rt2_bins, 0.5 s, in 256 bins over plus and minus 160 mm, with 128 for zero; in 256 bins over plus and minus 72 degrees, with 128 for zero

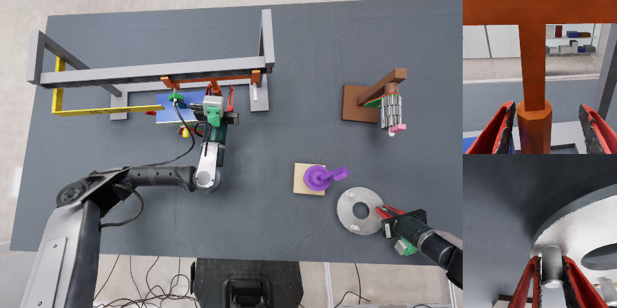R 235 -396 55, 39 11 -91, -28 96 0, 14. L 548 52 196, 99 -13 -6, -13 -99 -3, 50. Camera 304 -8 717, 15 7 -99, -2 -100 -7

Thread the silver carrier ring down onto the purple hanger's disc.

0 129 127 131 127 128 128 255 128 128 128 128 128 128 124
